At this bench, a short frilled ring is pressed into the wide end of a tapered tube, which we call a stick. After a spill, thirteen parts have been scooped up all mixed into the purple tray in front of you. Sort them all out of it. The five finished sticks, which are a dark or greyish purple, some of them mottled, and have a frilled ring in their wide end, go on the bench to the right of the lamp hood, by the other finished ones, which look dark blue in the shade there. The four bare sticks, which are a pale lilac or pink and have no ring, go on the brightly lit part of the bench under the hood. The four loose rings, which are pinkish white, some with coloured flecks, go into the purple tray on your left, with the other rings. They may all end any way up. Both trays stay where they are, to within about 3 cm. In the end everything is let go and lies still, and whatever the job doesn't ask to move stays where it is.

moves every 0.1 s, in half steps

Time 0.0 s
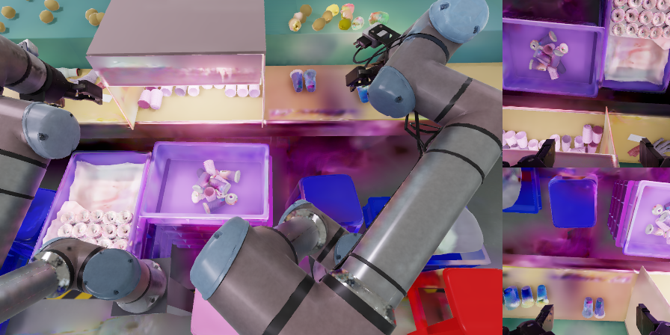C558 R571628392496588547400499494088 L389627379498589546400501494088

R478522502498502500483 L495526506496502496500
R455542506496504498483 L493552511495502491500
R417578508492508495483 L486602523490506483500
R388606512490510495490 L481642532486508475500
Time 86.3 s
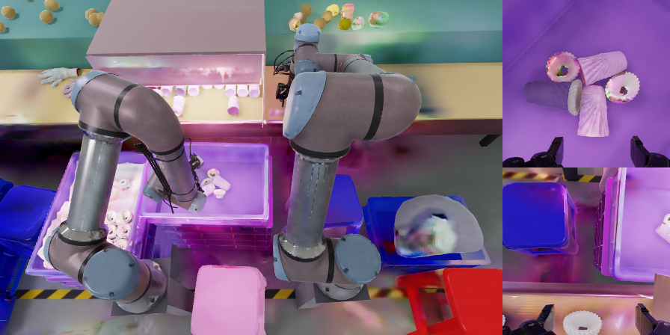C558 R536708450496600499400496497086 L431779396513599511562501422073

R504542354505500557500 L513582511
R490560330506500567500 L513574509
R460582325507500573500 L511576509
R436598327509500575500 L511578511
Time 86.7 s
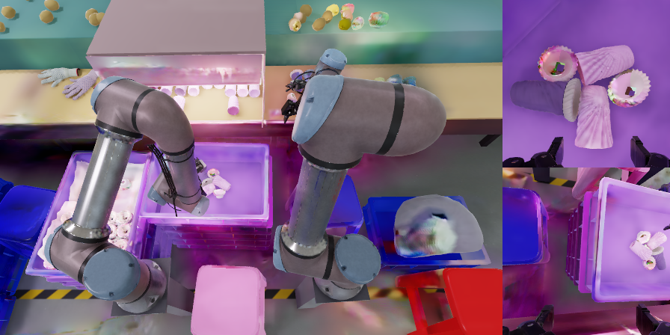C558 R536715430469595501405469497088 L433790397513599511562500422073

R416604345508500569500 L511578511
R405606362508502565500 L511576511
R414590391505502551500 L511566509
R426578415504502541500 L509558509
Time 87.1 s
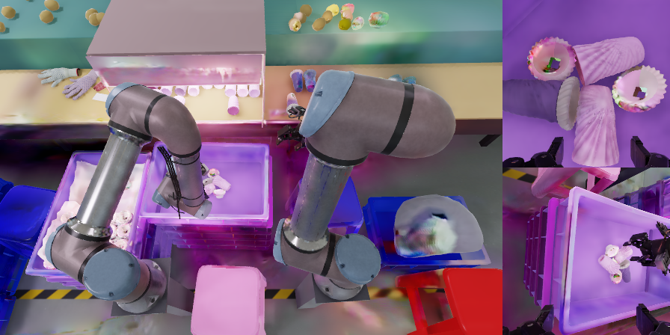C558 R525728413444583504417445496088 L434799398513599511562500422073

R449552445504502526500 L507540507
R469532467502500516500 L506526505
R484518482501500510500 L504514504500500498460
R493508491 L504506502500500498460
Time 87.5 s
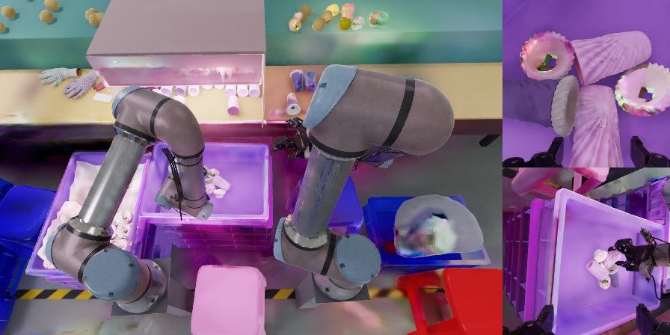C558 R520733408438578505422438495088 L434803399513599511562500422073

R496504496 L502502502500500498460
hold
L502488502500498500460
L500476502500498500460
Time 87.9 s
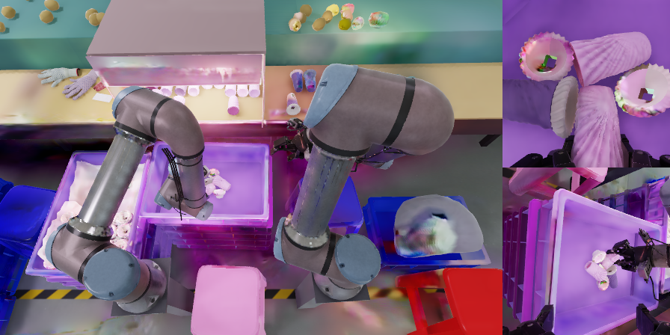C558 R520733407436577505423437495088 L435803399514598511562500422049

L500450502500498500460
L500426502500500500460
L500396500500502502490
L500374500500506502490
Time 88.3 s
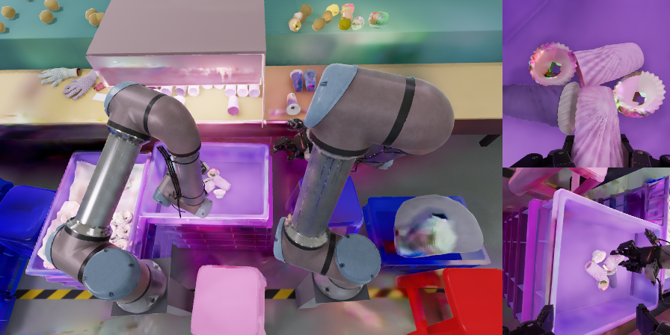C558 R520733407436577505423436495088 L435795399514599511563500422049

L500344500499520506490
L498322498499532510490
L498316498497556516490
L498316496496578522490
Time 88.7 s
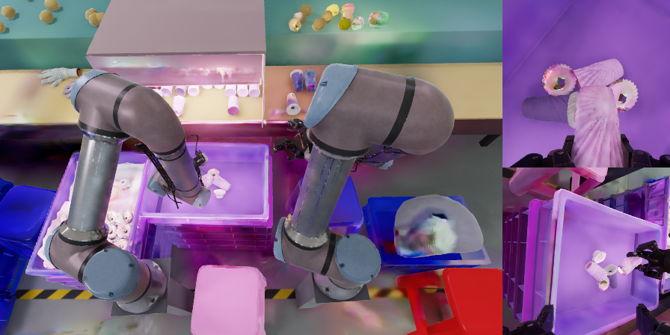C558 R520733407436577505423437496088 L435776400511599509552502415049

L498346496494580522490
L499376494494576520490
L498418496495556514490
L500448498497536508490
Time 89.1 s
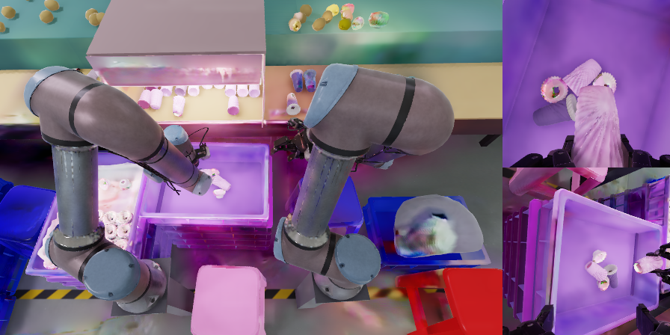C558 R520733407436577505423437496088 L434761399505600504526502404049

L500470500500520504490
L500484500500510502490
L500490500
L500494500
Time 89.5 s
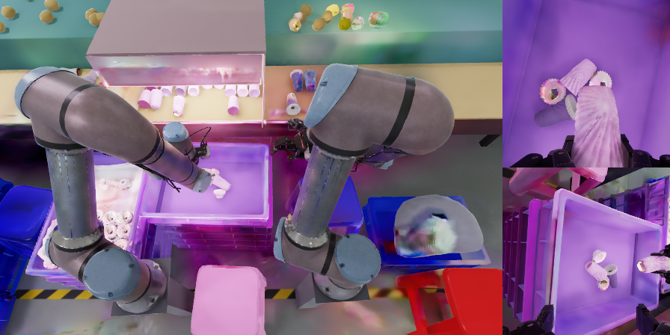C558 R520733407436577505423437496088 L434758399504600503518502402049

L502496500
hold
hold
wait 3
L497490506510510501490
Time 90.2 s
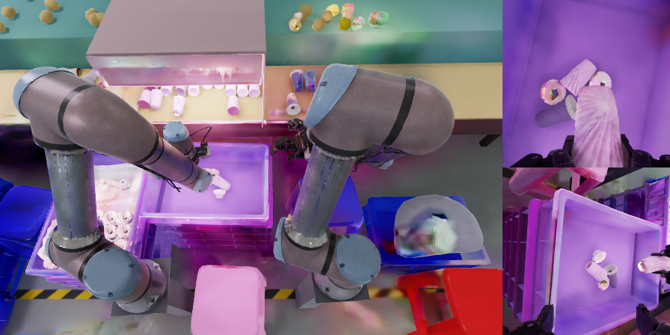C558 R520733407436577505423437495088 L435757399504600503517502402049

L499480510518524502490
L496454518537550510490
L498434526553572515490
L497410534570594529490
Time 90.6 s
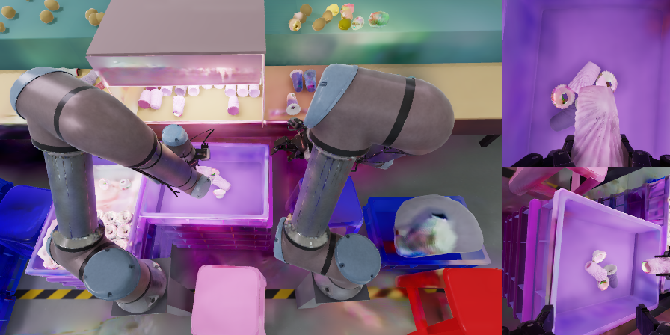C558 R520733407436577505423437495088 L435753401503599516500516401049

L496394540581608538490
L496384546585614552490
L495376548590614563490
L495372554589610577490
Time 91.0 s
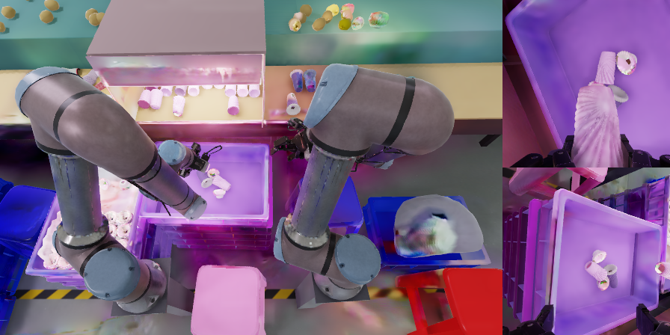C558 R520733407436577505423437495088 L434740407500587549452543424049

L494370560590604587490
L491370570589594599490
L491370577588586607490
L491374600586572613490
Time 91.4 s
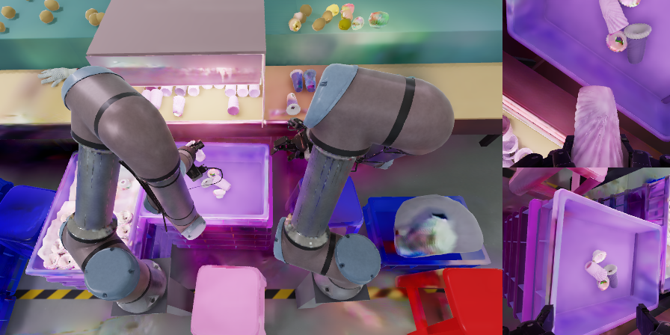C558 R520733407436577505423437495088 L434726415499565576416540464049

L489376617582562614490
L488396644569544599490
L489412662558532584490
L486438653541520560490
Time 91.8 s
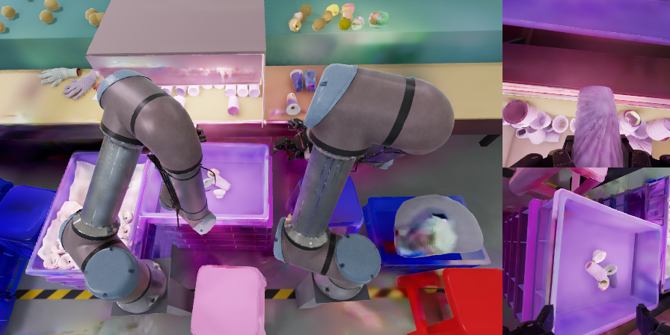C558 R520733407436577505423437495088 L434711432498535594400504496049

L487462635524510538490
L489480621510504519490
L491494616501500506490
L492504624496498498490
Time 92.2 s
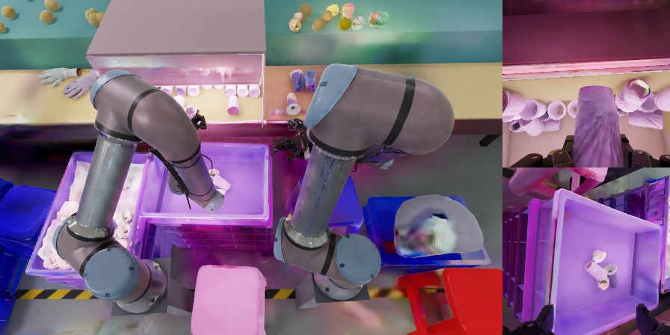C558 R520733407436577505423437495088 L433708447497528596400493499049

L491510634493498491490
L493516634493498489490
L492518630493498489490
L493524616493498491490
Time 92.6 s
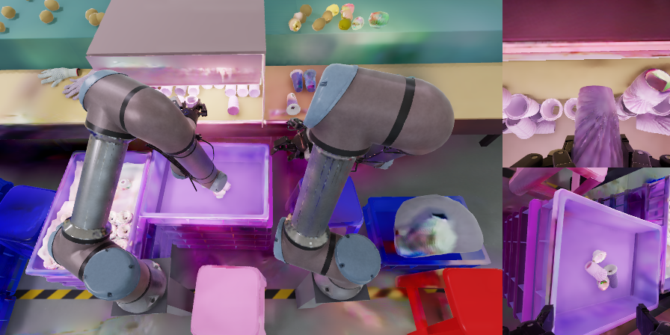C558 R520733407436577505423437495088 L432709463497530595400497498049

L493530600493498493490
L495534576494498495490
L495540554
L497532534
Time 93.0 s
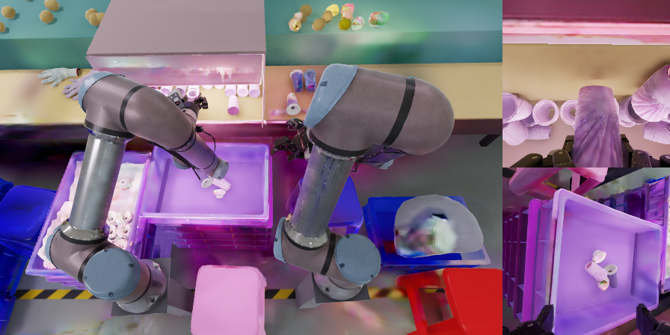C558 R520733407436577505423437495088 L432712473497532595400500497049

L496524520
L497516510500500500524
L498510504500500500524
L497506488500500500524
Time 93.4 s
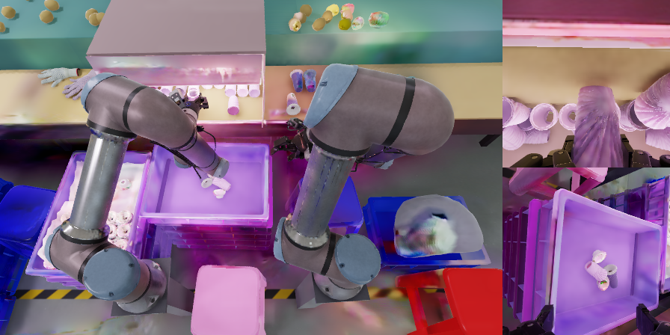C558 R520733407436577505423437495088 L432714475497532595400500497051

L499502472500500500524
L499500442498500500520
L502496416498500500505
L507500382492500499500
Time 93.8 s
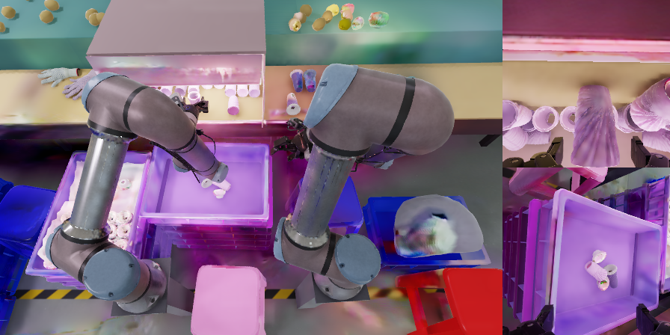C558 R520733407436577505423437495088 L432714469497533594400500497073

L512510354486500501500
L522542333470500499500
L529568320454500500500
L537600319438500498513
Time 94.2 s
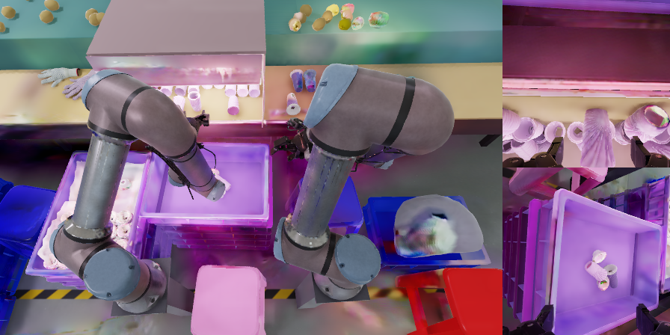C558 R520733407436577505423437495088 L435718451498543590400501497073

L543624323428500499513
L546642332420498498513
L547656340414498498513
L549664348410498498500
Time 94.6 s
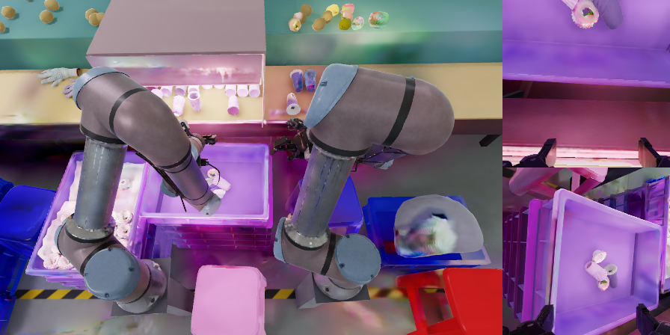C558 R520733407436577505423437495088 L440732433498566575400501497085

L550670354406498499500
L551672360404498499500
L553674364402498499500
L552664374406498497500
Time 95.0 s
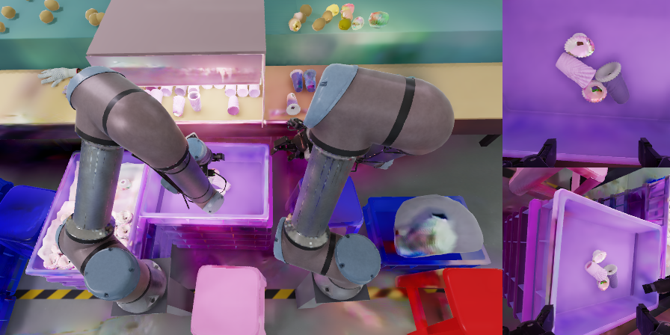C558 R520733407436577505423437495088 L446753416499589545400500497085

L549660382410498498500
L539634401426498497500
L532608419438498498500
L521572444458500498500
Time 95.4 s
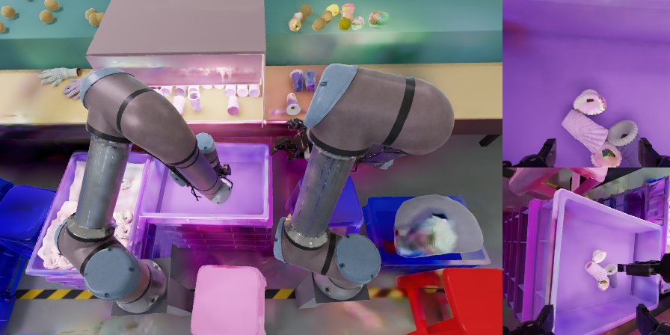C558 R520733407436577505423437495088 L453772402500600509400500496085

L511544465474500500500
L506524480486500501500
L501514490494500501500
L501508494
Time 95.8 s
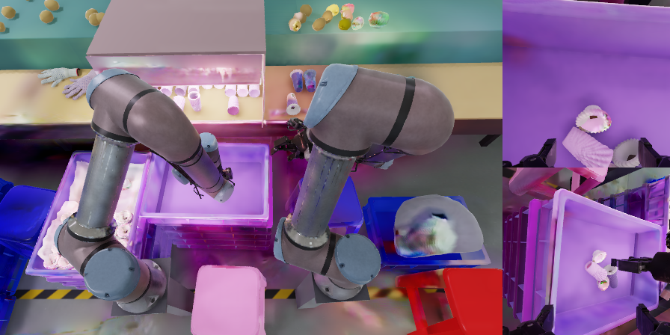C558 R520733407436577505423437495088 L454776399500600501400500496085

L498504496
hold
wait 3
L500520500500502500500
L498540500500506498500
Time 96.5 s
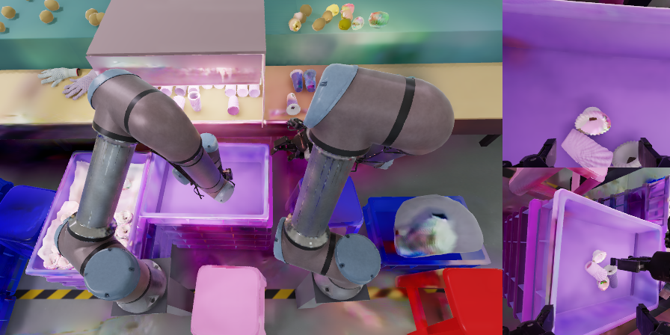C558 R520733407436577505423437495088 L454777399499600500400499496085

L500568500500508498500
L502586502500508498500
L502584504500506498500
L500576504
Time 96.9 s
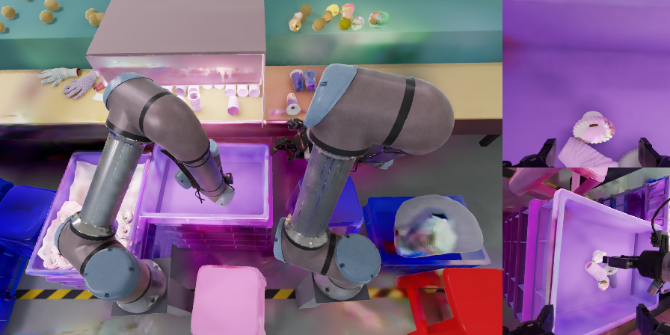C558 R520733407436577505423437495087 L454786399500600500400500499085

L500576502
L500580502
L500580502
L502578502
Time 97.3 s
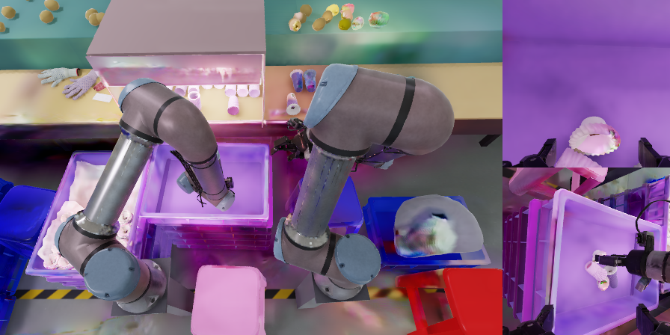C558 R520733407436577505423437495087 L453796399500600500400500500085

L502568502
L502558502
L502540502
L502524502
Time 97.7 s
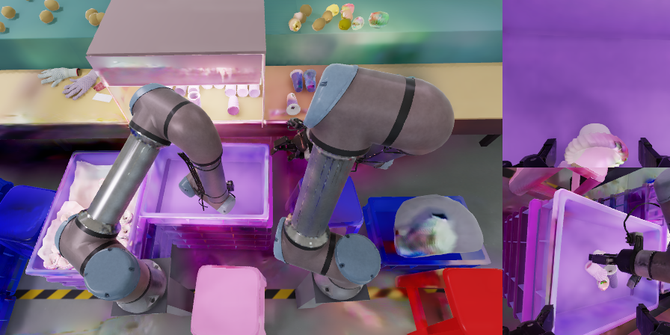C558 R520733407436577505423437495087 L453803399500600500400500500085

L500512502500500500460
L502506502500500500460
L502502502500500500460
L502500502
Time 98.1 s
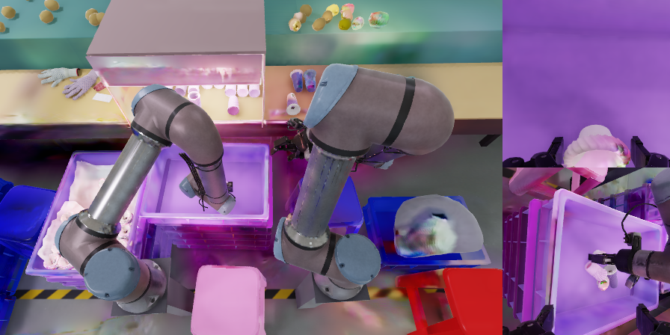C558 R520733407436577505423437495087 L454804399500600500400500500073

L500488502500500500460
L500476502500500500460
L500450502500500500460
L500426502500500500460
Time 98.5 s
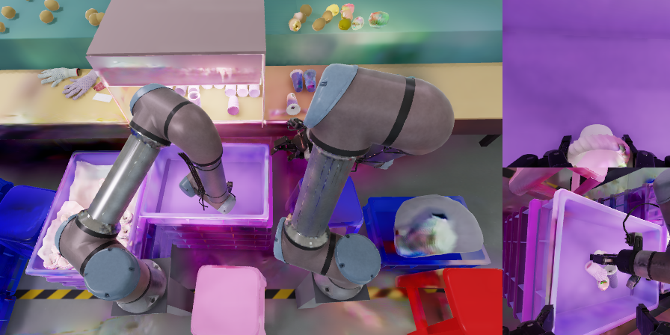C558 R520733407436577505423437495087 L454802399500600499400500500056

L494398501500500500460
L488376501
L476346500
L466326499
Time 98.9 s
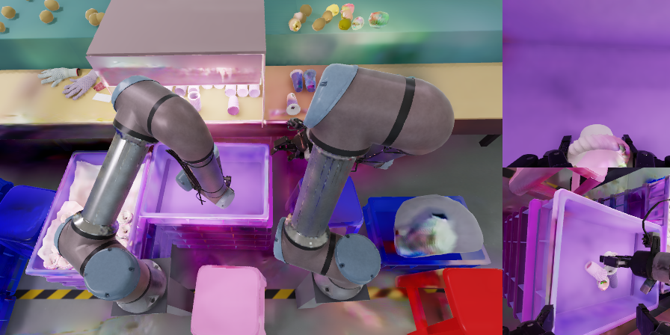C558 R520733407436577505423437495087 L453788399500600499400500500056

L454314498
L444310499
L446336497
L452364497
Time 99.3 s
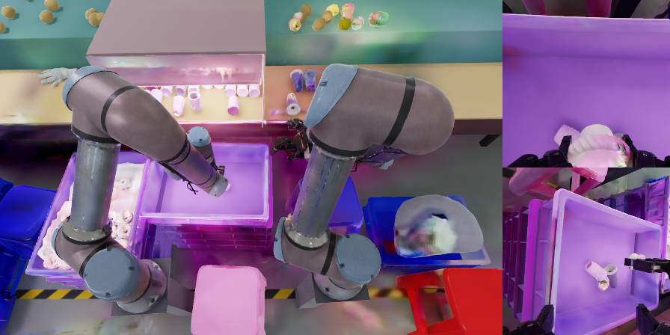C558 R520733407436577505423437495087 L447767399500600499400500500056

L464406497
L478442498
L486468499
L492484499
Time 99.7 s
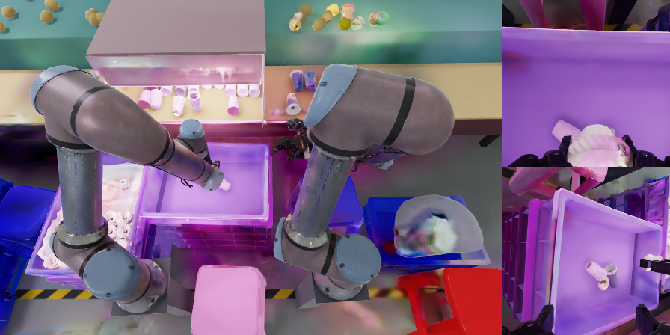C558 R520733407436577505423437495087 L444758399500600499400500500056

L496490500
L496494500
L498496500
hold
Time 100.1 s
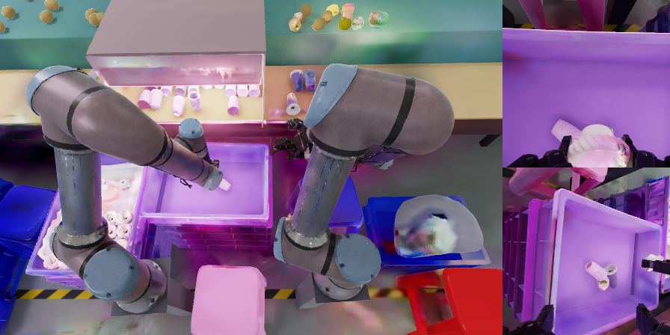C558 R520733407436577505423437495087 L444757399500600499400500500056

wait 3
L478502500
L456502498502500500490
L406502497504500498490
L366500497506500499490
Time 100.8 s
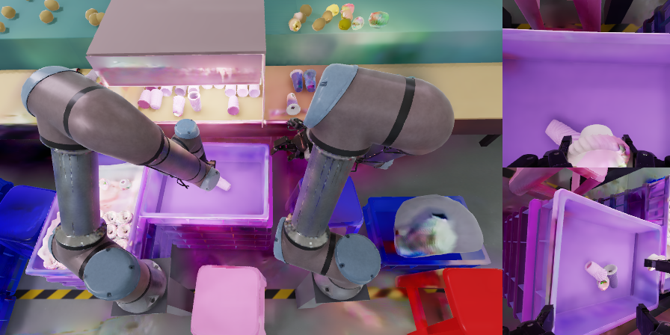C558 R520733407436577505423437495087 L438757399500600500400500500056

L323500497508500499490
L293500497510500499490
L275500495510500501490
L266500494512500501490
